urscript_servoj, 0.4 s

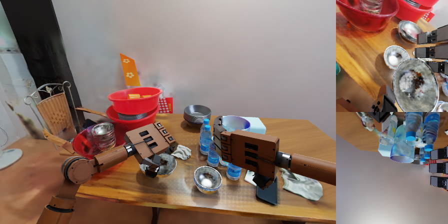R joints 131 -58 -106 -124 -121 -65 97, 570 -316 240, 61 -77 -19, -69 -40 -60, 114, tips -129 -30 147, -227 -163 110, -204 -195 108, -177 -221 95. L joints -113 -90 -74 107 -40 -51 -127, 575 79 143, 7 38 -92, 100 2 9, 82, tips -129 47 139, -190 155 111, -146 169 127, -121 194 115. Torso joints 461. Base. Camera 76 -1 642, 89 2 -45, 1 -100 -2
servoj([2.2917, -1.0108, -1.8483, -2.1595, -2.1062, -1.1307, 1.6905]) # right
rq_move(0) # right
set_thumb([-0.129, -0.030, 0.147]) # right
set_index([-0.227, -0.163, 0.110]) # right
set_middle([-0.204, -0.195, 0.108]) # right
set_ring([-0.177, -0.221, 0.095]) # right
servoj([-1.9644, -1.5729, -1.2969, 1.8605, -0.6987, -0.8896, -2.2243]) # left
rq_move(82) # left
set_thumb([-0.129, 0.047, 0.139]) # left
set_index([-0.190, 0.155, 0.111]) # left
set_middle([-0.146, 0.169, 0.127]) # left
set_ring([-0.121, 0.194, 0.115]) # left
set_torso([0.461])
set_base([0.000, 0.000, 0.0000])

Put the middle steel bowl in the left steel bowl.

set_index([-0.227, -0.162, 0.111]) # right
set_ring([-0.176, -0.221, 0.095]) # right
servoj([-2.0345, -1.5563, -1.3332, 1.8212, -0.7433, -0.9227, -2.2155]) # left
rq_move(84) # left
set_middle([-0.147, 0.169, 0.127]) # left
set_ring([-0.121, 0.195, 0.115]) # left
